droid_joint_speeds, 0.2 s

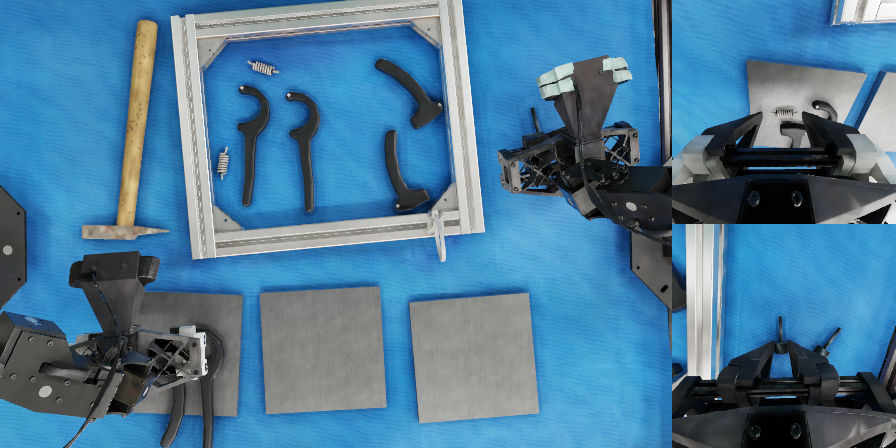R joints -12 -3 65 -51 27 111, 122 -269 14, 39 9 -92, 22 -98 0, 18. L joints -26 3 43 0 44 -119, -126 213 34, 0 1 -100, 6 -100 -1, 57. Camera 1 -3 836, 2 -1 -100, -2 -100 1

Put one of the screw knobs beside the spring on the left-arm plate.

[0.00, 0.00, 0.00, 0.00, 0.00, 0.00, 1.00, 0.07, -0.27, -0.08, 0.00, 0.34, 0.06, 0.49]
